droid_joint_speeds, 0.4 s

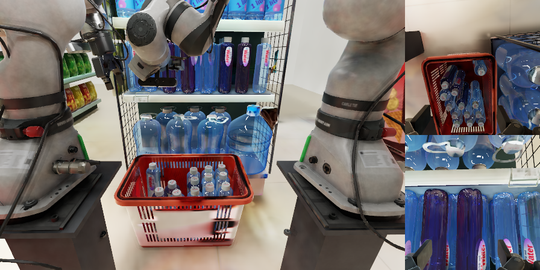R joints 33 18 33 -132 -105 113 -37, 426 123 652, 94 1 -34, 0 100 1, 89. L joints 4 -25 -7 -166 -23 138 -70, 326 283 598, -2 -20 -98, 100 -8 0, 89. Camera -424 -3 735, 92 -2 -39, -2 -100 1

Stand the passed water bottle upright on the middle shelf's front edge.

[0.00, 0.02, 0.00, 0.02, -0.01, 0.00, -0.01, 0.00, 0.00, 0.00, 0.00, 0.00, 0.00, 0.00, 0.00, 0.00]
